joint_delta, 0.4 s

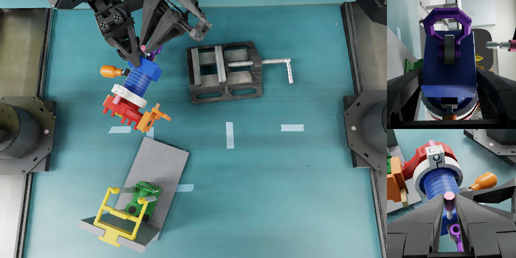R joints -32 33 -22 66 75 -95, 127 97 229, -63 64 -44, 70 71 3, 9. L joints 52 25 23 -71 101 57, 119 125 158, -86 -51 -7, -12 7 99, 46. Camera -142 2 673, 23 2 -97, -1 -100 -2

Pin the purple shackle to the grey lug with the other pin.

R488518499522504469491 L500500500500500500487
